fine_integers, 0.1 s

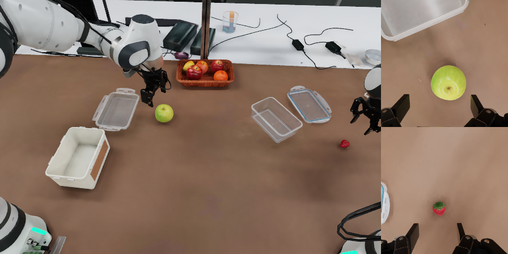R 454 -627 131, -2 0 -100, -87 -49 2, 60. L 544 176 139, 4 -2 -100, 90 -43 5, 88. Camera -186 -20 863, 63 5 -78, 7 -100 0
45384,-62662,13053,27025,-15810,-191,6024,54356,17589,13888,26254,16522,341,8840

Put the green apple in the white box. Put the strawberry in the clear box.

45389,-62683,12345,26907,-16265,-67,6014,55142,16660,13301,26126,16655,744,8840
